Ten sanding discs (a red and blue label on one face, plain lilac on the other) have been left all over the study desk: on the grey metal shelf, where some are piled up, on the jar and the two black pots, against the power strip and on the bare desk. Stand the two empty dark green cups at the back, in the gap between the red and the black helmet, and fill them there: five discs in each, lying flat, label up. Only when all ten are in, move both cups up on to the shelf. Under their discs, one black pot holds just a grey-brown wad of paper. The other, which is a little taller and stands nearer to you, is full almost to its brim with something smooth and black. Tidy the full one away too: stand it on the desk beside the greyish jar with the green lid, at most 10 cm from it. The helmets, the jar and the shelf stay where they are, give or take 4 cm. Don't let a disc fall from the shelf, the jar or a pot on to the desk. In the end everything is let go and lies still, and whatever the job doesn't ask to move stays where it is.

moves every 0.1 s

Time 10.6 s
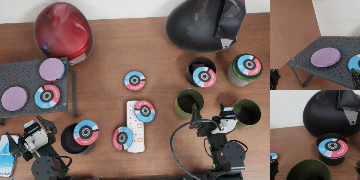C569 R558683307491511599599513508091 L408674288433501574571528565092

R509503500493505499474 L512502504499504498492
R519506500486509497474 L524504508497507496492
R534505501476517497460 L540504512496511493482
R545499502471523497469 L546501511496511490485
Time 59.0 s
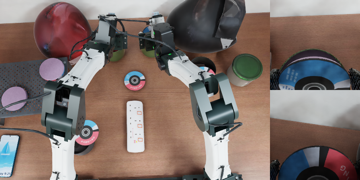C569 R513701392478550584597502524088 L472703387503571571600498498088

R507519492495501498490 L501514492496502502490
R506517493496501498490 L501512493497501501490
R505510496497501498490 L501509495
R504503499 L501505497
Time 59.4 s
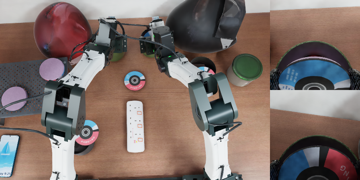C569 R514706390479554582597501524088 L471706385502572569600499498088

R503498501
R503497501
R502497501
R502497501
R502497501
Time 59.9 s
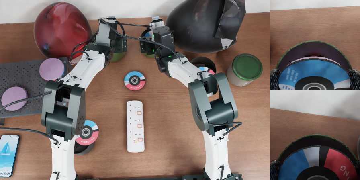C569 R514706390480554582597500523088 L471706385502573569600499497088

R501497501
R500497501
R500497501
R500497501
R500497501
R500497500
R500498500
R500497500
R500498500
R500498500
R500497500
R500498500
R500498500501500501514 L501500500500501500514
R500498500
R499498500
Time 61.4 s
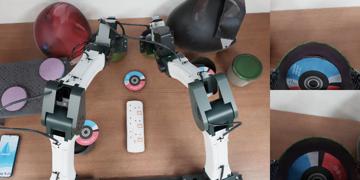C569 R514706390480553582597500523091 L471706385502572569600499497091

hold
hold
hold
hold
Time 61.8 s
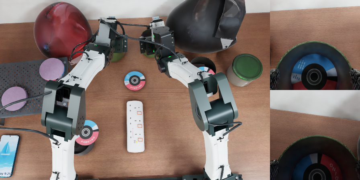C569 R514706390480554582597500523091 L471706385502572569600500497091

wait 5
R500490500 L500492499
R500481499 L500482499
R501472496 L500471496
R501464495 L500460494
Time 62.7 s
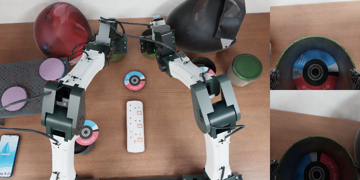C569 R515702389480555581597500523091 L471707383501576565600501496091

R500469489499500500500 L501457488502499499500
R498479484497499499500 L503454485503499498500
R495490467490498497500 L506455466500499498500
R490499449483496496500 L509462447495498498500
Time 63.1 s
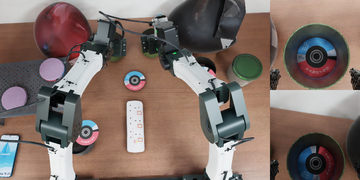C569 R516695381481562576597499524091 L471701374501580560600502495091

R493499438477494494500 L509466433491498498500
R499494437476492494500 L508467429491497497500
R522492449475491494500 L500469427490496497500
R539491461476489494500 L495471427489496497500
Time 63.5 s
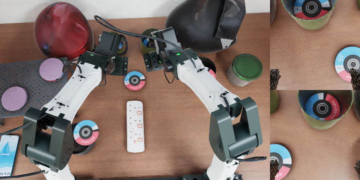C569 R521697357486586549595498530091 L471697347499590544600504494091

R554488476478487494500 L488475428488496497500
R564485485480485494500 L483478429488496496500
R564484489482482493500 L480481429488497496500
R563491491481480492500 L478482430487498496500
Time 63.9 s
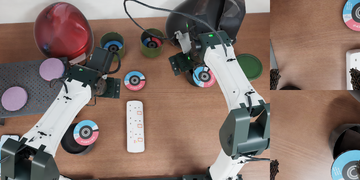C569 R546690347492597522592499538091 L465693321498597524600504494091

R559505492481481491500 L475484431487498497500
R556515494482482491500 L471486432486498497500
R539521498487485493500 L472491437487500497500
R526524502492488495500 L475496443489501497500
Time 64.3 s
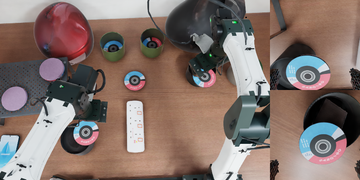C569 R562692344498600504587500550091 L455691297498600504600502496091

R512520502495492497500 L483504461493502498500
R506515502496495498500 L490509476497501498500
R504514501496497499500 L496506490
R503514500495498500500 L498500497
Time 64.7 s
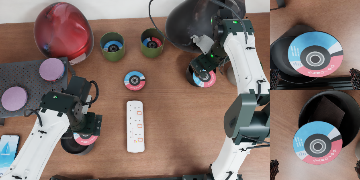C569 R564693344499600504584498554091 L452694288498600496600501494091

R503514500495499500500 L499495501503500498500
R503514500495499500500 L499495501503499499500
R503511501496500500500 L499495501503499499500
R502504501 L499496501
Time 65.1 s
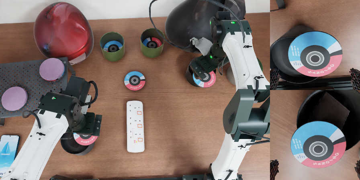C569 R564697344499600499584501555091 L452693288499600498600501494091

R501499502 L499498501
R500497502
R500498501
hold
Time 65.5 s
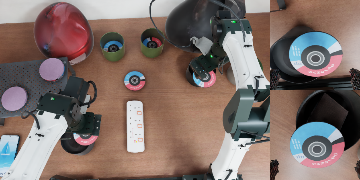C569 R565696344499600500584501555091 L452693288500600499600500494091

hold
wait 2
R494511509 L501509511
R489519516500499500500 L502517519
R486524518 L502523519
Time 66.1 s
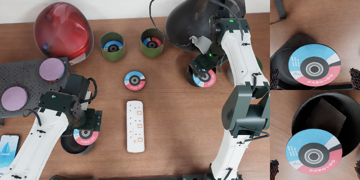C569 R564700347499600499584501555091 L452695293501600503600500495091

R487518513 L501520510496501501500
R488514508 L500519503497501501500
R490513506 L500520500
R492515502 L499521498496501501500
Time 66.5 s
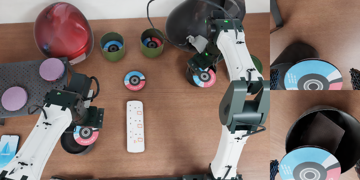C569 R563704351500600502583499555091 L453701296501600503600499495091

R492519497 L499519497496501501500
R492518494 L499514498496501501500
R494514492 L499510495497501501500
R496511490 L499508493497501501500
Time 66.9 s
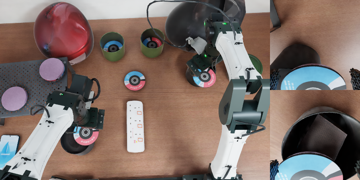C569 R563707351499600501583500555091 L453704295500600501600500495091

R498509489 L500507490497501501500
R500506488 L500504491
R501506487 L501503492
R500507488 L502501495
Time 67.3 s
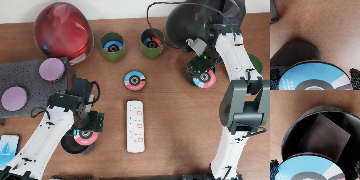C569 R563707350499600502583500555091 L452705292500600499600500495091

R500506490 L502500497
R500506491 L502500498
R500506491 L502500499
R500506491 L502500499
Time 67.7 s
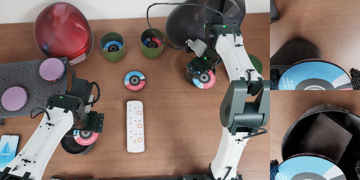C569 R563708349498600501583501555091 L452705292500600499600500495091

R501505493 L502500499
R501505494
R501505495
R501505495
R501505495
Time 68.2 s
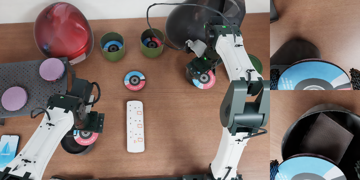C569 R563708349498600501583501555091 L452705292500600499600500495091

R501505495
R502505495
R500505493
R499505491
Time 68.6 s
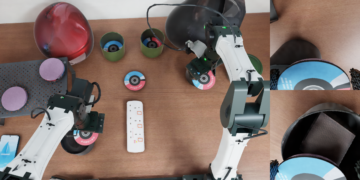C569 R562708348497600501583502555091 L453705292500600499600500494091

R498505489
R498505490
R499504493
R500503496
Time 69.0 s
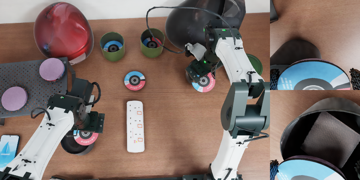C569 R562709345497600500583503555091 L453705292500600499600500494091

R500502498
R501502498
R501502498
R501502499
R501502499
hold
R497500504
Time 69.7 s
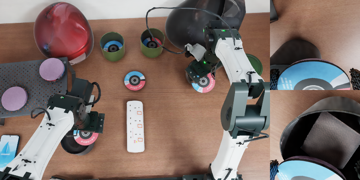C569 R562709345497600499583503556091 L453705292500600499600500495091

R494497510
R493485504
R492475497
R491477497
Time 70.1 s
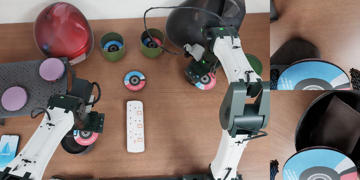C569 R562708343501600496583502556091 L453705292500600499600500495091

R491478503505500501500
R491479507506500502500
R491479506506500502500
R491480506506500502500
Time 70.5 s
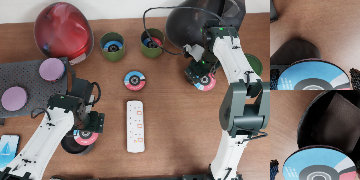C569 R562707343502600496583501556091 L453705292500600499600500495091

R491480506506500502500
R493483506505500502500
R495490504503501502500
R497497501
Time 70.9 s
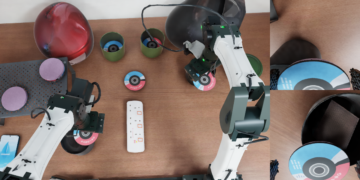C569 R561702344501600500583499555091 L453705292500600499600500495091

R497500500
R497501500
R498501500
hold
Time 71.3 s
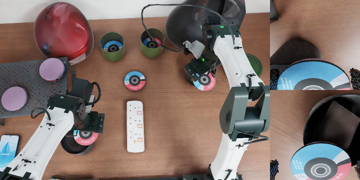C569 R560702344500600500583500555091 L453705292500600499600500495091

hold
hold
R503502503
R506502506
R506509506
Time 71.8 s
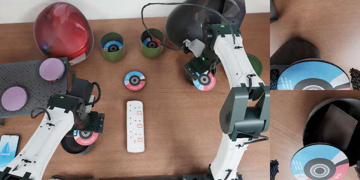C569 R560701345500600502583499555091 L453705292500600499600500495091

R505518503
R505524501
R505528496495500500500
R505529493494500500500
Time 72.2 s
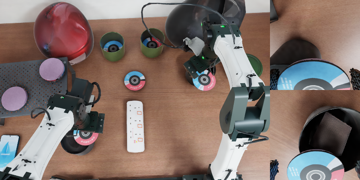C569 R560702348500600506583497555091 L453705292500600499600500495091

R506527490493500500500
R508525487493500500500
R509523485494500499500
R511521485494500499500
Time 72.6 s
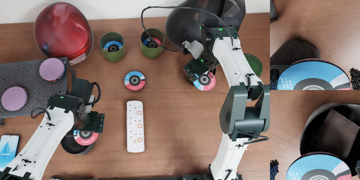C569 R560706346499600503583499555091 L453705292500600499600500495091

R511515488496500499500
R510510493
R509507494
R509506495
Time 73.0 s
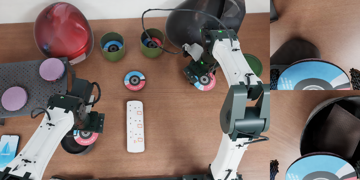C569 R560707345500600502583499555091 L453705292500600499600500495091

R509506495
R509506494
R507504495
R504502498
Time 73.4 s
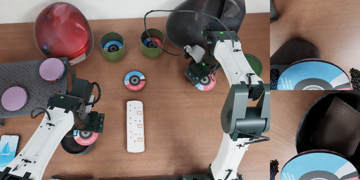C569 R562709343500600500583500555091 L453705292500600499600500495091

R502500500
hold
hold
R501500500500500500481 L500500500500500500481
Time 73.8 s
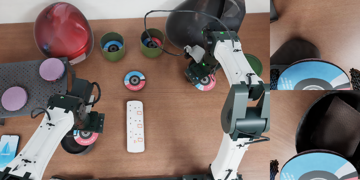C569 R562709343500600500583500555089 L453705292500600499600500495089

R501500500500500500481 L500500500500500500481
R501500499500500500486 L500500500500500500485
R500500500500500500486 L500500500500500500486
R500500500499500500486 L500500500500500500486
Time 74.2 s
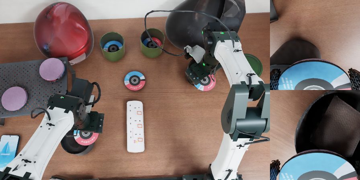C569 R562709343500600500583500555087 L453705292500600499600500495087

hold
hold
hold
hold
hold
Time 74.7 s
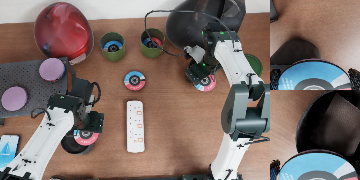C569 R562709343500600500583501555087 L453705292500600499600500495087

R500500502
R500500502
hold
hold
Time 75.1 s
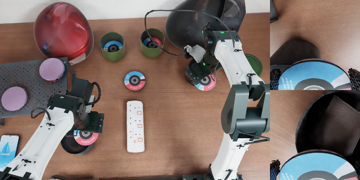C569 R562708343500600500583500555087 L453705292500600499600500495087

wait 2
R500502500
R500494500 L500493500
R500487500 L500485500
R497480502501501500490 L501477504
